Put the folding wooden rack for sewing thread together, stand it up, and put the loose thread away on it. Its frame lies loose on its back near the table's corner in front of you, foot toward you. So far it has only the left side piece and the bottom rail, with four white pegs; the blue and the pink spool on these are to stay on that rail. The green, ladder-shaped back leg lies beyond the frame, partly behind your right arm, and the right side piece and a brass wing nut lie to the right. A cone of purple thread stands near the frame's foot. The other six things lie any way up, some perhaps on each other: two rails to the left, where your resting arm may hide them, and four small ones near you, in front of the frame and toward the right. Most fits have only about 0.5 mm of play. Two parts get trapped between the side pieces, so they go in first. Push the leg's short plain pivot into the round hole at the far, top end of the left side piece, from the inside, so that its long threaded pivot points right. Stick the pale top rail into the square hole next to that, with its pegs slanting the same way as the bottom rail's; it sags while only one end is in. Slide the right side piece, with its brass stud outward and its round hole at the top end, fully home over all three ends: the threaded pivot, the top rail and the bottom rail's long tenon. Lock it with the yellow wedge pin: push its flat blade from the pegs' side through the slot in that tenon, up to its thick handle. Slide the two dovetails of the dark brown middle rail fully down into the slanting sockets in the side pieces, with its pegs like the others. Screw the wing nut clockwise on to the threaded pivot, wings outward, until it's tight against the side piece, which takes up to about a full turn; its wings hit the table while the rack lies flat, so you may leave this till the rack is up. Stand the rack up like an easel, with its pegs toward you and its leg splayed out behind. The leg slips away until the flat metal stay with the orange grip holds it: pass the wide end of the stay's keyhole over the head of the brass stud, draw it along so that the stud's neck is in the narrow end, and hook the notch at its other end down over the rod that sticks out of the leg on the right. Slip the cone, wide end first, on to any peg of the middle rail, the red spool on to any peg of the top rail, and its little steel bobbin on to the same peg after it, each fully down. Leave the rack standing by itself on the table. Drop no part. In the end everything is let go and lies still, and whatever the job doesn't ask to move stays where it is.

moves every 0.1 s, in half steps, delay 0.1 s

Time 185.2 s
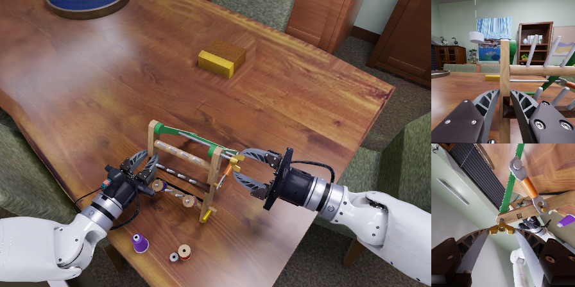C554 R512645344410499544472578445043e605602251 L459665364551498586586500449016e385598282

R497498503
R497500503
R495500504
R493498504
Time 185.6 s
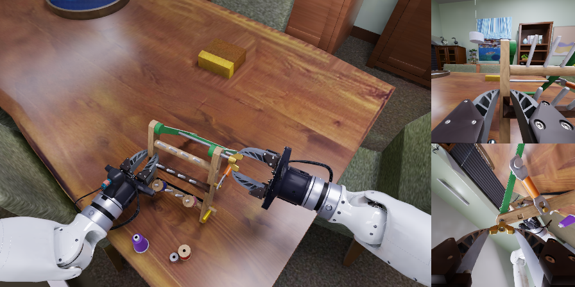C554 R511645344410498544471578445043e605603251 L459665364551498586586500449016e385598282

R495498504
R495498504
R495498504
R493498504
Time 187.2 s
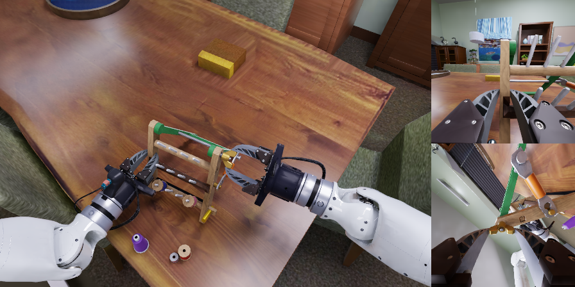C554 R507645346410498545471578445043e604605253 L459665364550498586586500450016e385598282

R500500500
hold
hold
hold
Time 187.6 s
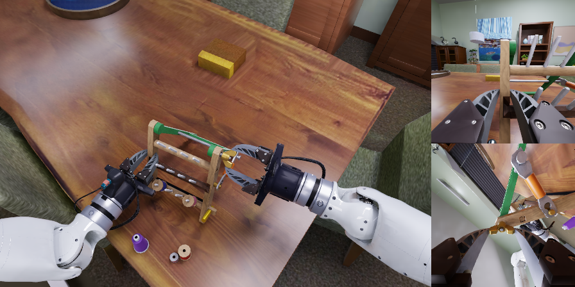C554 R507645346410498545471578445043e603605253 L459665364550498586586500450016e385598282

hold
R498500501456500521490
R496500501415498542490
R496500499395496553490
R496500499383496559490
R497500497370496565490
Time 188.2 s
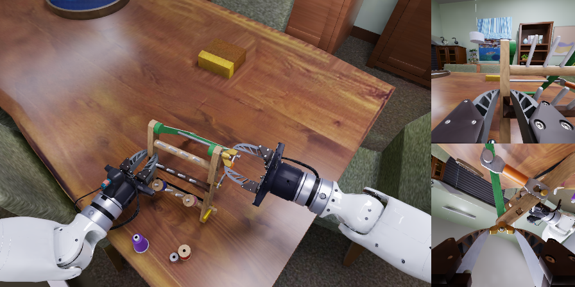C554 R507645347411498546458539418043e603603255 L459665364550498586586500450016e385598282

R496500493361496570490
R499500490358496574490e504522486
R498500488364496574490
R498500488380496564490
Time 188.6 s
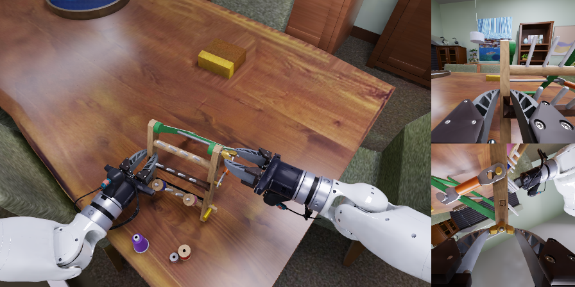C554 R507645348411499546461449424043e603604254 L459665364550498586586500450016e385598282

R497502490396496555490
R497502497400496549490
R493502498402496549490
R495502497402498549490
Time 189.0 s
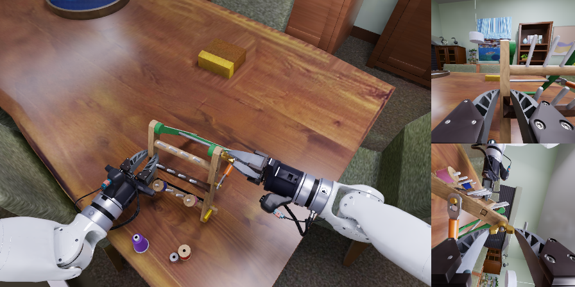C554 R507645347411499545491402480043e603606253 L459665364551498586586500449016e385598282

R494502496403498550490
R494500494403496550490
R492500496400496549490
R492500496395494553490
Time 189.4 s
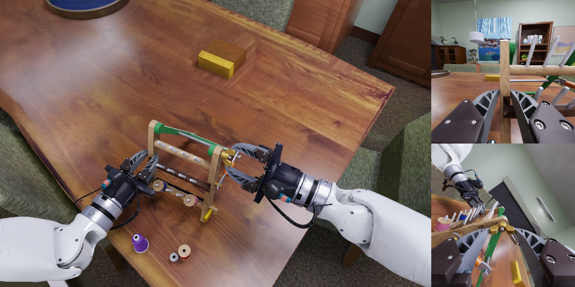C554 R507646348411498546530421554043e603605254 L459665364551498586586500449016e385598282

R491498492386494558490
R493498492401494551490
R494496489414496545490e503512491
R494496489428496538490e504518486
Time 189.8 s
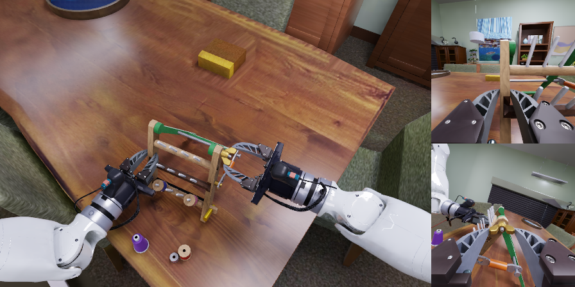C554 R507646348411499546545475586044e603602255 L459665364550498586586500450016e385598282

R495498491450496529490
R497500499459498522490
R497500499459500522490
R499500498457500522490
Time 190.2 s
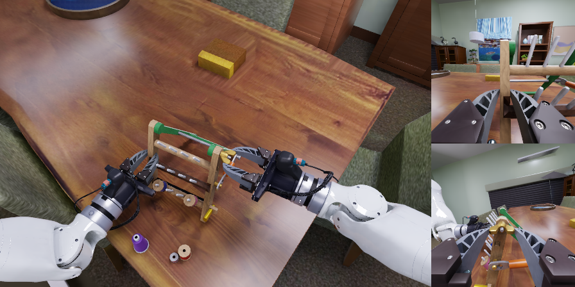C554 R507645347411499545544519588044e603605254 L459665364551498586586500449016e385598282

R499500496457498522490
R497500497456498521490
R496500499456498521490
R496500499459498522490e500516494
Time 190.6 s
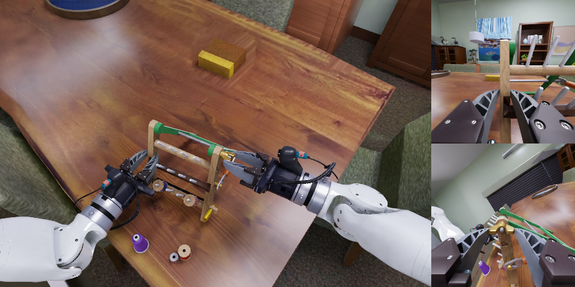C554 R506645347411499545539549578044e603605253 L459665364551498586586500449016e385598282

R497500499459498522490e499518492
R497500499457500522490
R497500497457500522490
R497500497457500522490
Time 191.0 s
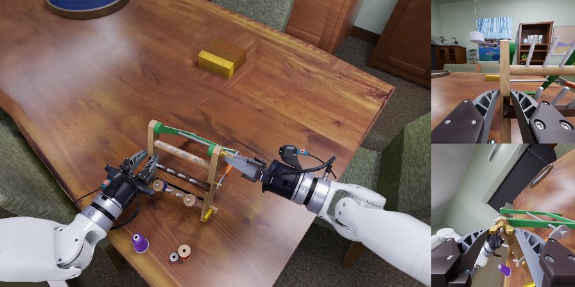C554 R506645347411499545526579555044e603608252 L459665364550498586586500450016e385598282

R497500499457498522490
R497500499456498521490
R497500499458498520490
R497500497459498522490
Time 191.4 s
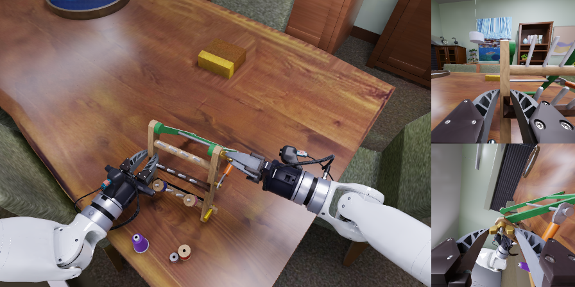C554 R506645347411499545512596526044e603608252 L459665364551498586586500449016e385598282

R497500499457500522490
R496500501456500521490
R496500499458498520490
R495500497459498522490e499512496
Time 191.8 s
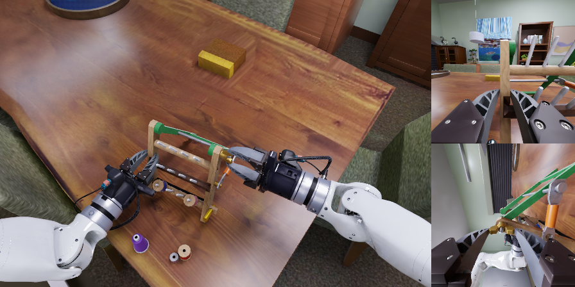C554 R506645347411499545496600495044e603609252 L459665364551498586586500449016e385598282

R495500497457498522490e499512496
R500500500500500500490
R500500500500500500490
R500500500487500506490
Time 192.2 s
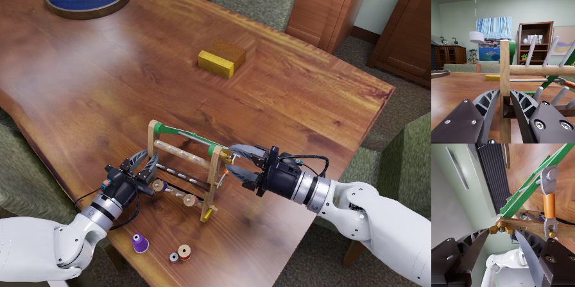C554 R506645348411499545489597480044e603610251 L459665364550498586586500450016e385598282

R500500500495500504490
R500500500500500500515 L500500500498500501514
R498500501500500500515 L500500500498500501511
R498500501500500500512 L498500501500500500508
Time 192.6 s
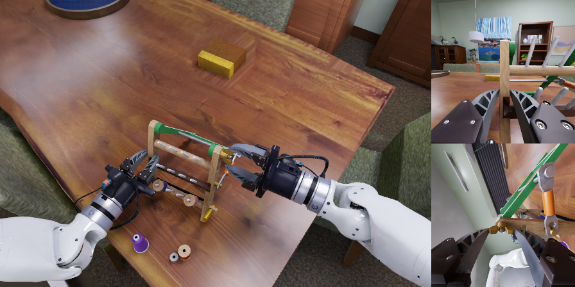C554 R506645348411499545486596475050e603610251 L460664364551498586586500449022e385598282

L492506502
L494508502
L494506500
L496504499
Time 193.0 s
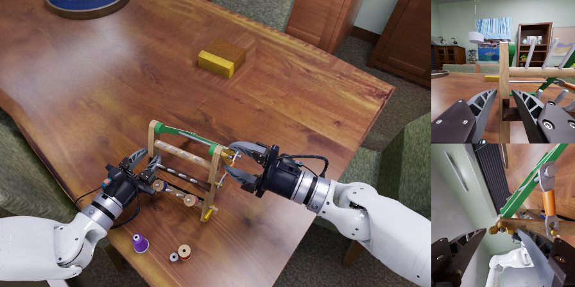C554 R506645348411499545486596475057e603610251 L460664364551498586586500449026e385598282

L496502499
hold
hold
hold
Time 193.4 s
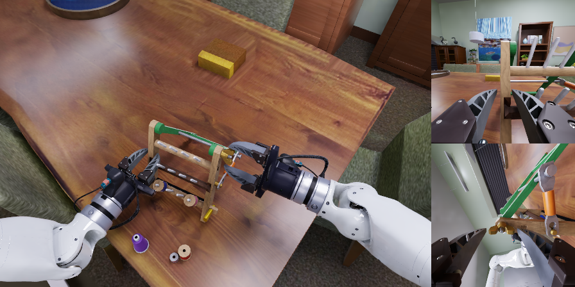C554 R506645348411499545486596475057e604610250 L459664364551498586586500449026e384598281

hold
R525500488e512496484
R570502464e529488453
R586504460e532486443
R550504480e519492467
R512502492
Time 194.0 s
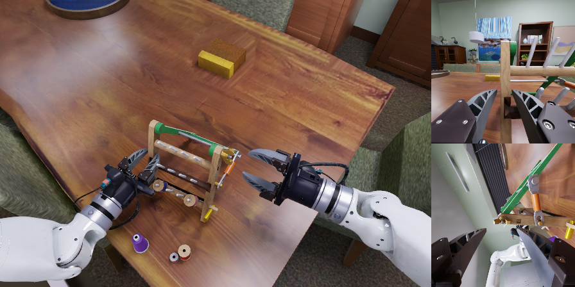C554 R517645342411499546486596475057e607608244 L459664364551498586586500449026e384598281

R499502496
hold
hold
hold
hold
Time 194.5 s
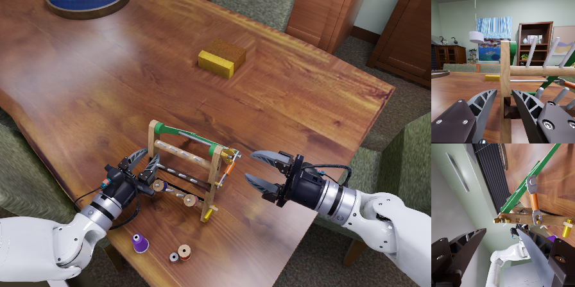C554 R518645342411499545486596475057e608608243 L459664364551498586586500449026e384598281

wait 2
L491502486e494498489
L473502456e484492470
L466502448e480490464
L476506472e489494480
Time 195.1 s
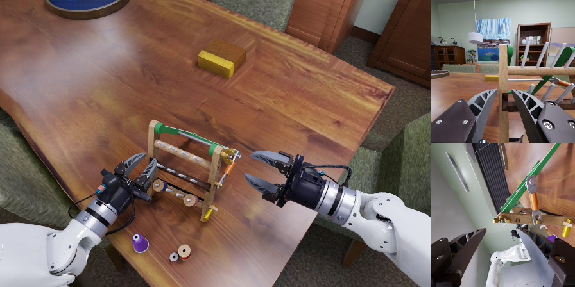C554 R518645342411499545486596475057e608608243 L457664359552498586586500448026e383598279

L492502494
hold
hold
hold
L496504489493510511516
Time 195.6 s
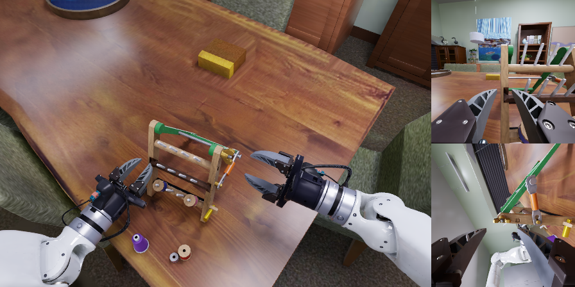C554 R518645342411499545486596475057e608608243 L455665357551498586586500449026e382597276

L497510478488520523516
L484504478490518522508
L487498481492516520500
L489498487492512515500
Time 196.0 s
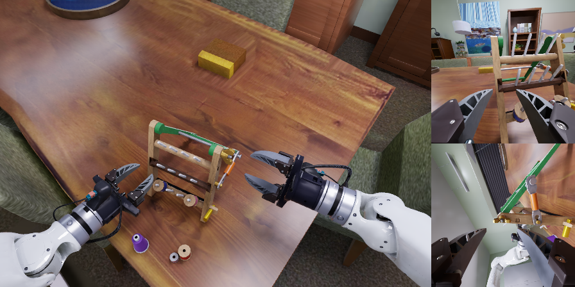C554 R518645342411499545486596475057e608608243 L455668351561514578578507437041e377593263

L491496486494512515500
L493502479493514517500
L493504479492514515500
L494506477492514515500
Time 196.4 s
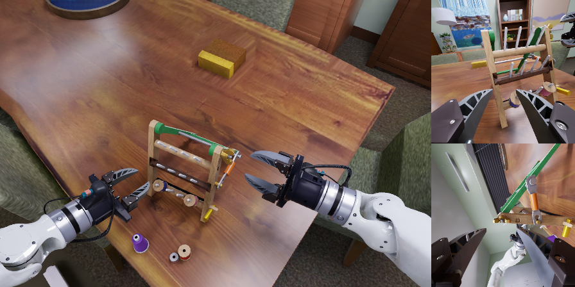C554 R518645342411499545486596475057e608608243 L454669347567526570570511429041e375590253

L494506477493514517500
L494506475493514517500
L495500485497510509500
L495502485495510510500
